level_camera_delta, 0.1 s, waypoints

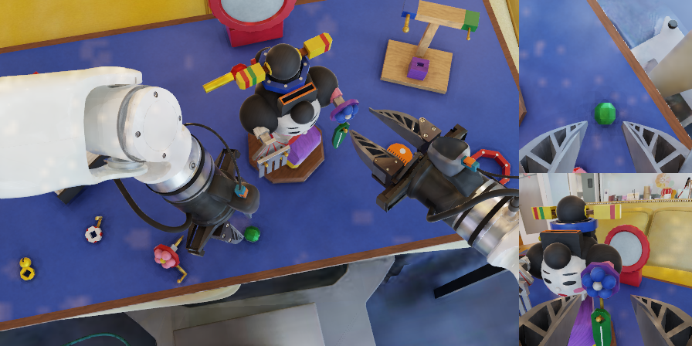R 145 665 300, -66 21 72, 74 4 67, 40. L -26 776 202, 40 90 -14, -33 0 -95, 29. Camera 1036, 0 94 34, 100 0 0

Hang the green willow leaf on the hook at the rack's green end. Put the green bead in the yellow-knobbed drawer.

R496518494500504499495 L499500500500500500501
